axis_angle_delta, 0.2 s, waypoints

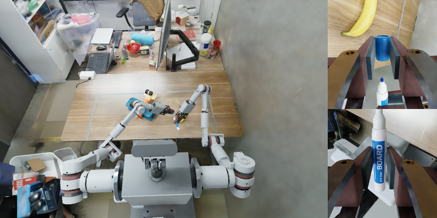R 471 -129 184, -32 49 -81, 22 -79 -57, 16. L 566 -98 178, 19 -74 -64, 17 -62 77, 16. Camera -198 -35 1366, 55 0 -83, -3 -100 -2

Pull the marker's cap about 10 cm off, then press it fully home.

right rotation: 0.30 -0.46 0.83 0.1; gripper: 0.3
left position: -2.1 -0.6 -0.2; rotation: 0.82 0.57 0.03 0.2; gripper: 1.2
